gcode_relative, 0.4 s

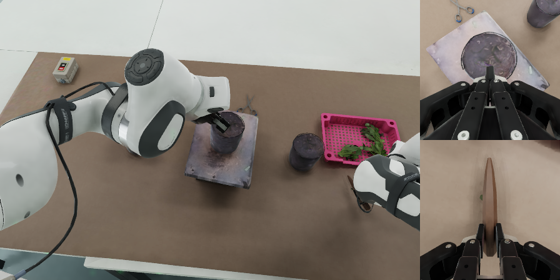R 361 -401 43, 5 4 -100, 32 -95 -2, 17. L 459 29 235, 36 -34 -87, -69 -73 0, 0. Camera -10 5 864, 54 6 -84, 9 -100 -1

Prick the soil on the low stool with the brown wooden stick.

T1 G91 G1 X6.7 Y21.9 Z54.9 A-2.3 B7.3 C-6.9 S0.0
T2 G91 G1 X0.0 Y0.0 Z0.0 A0.0 B0.0 C0.0 S0.4
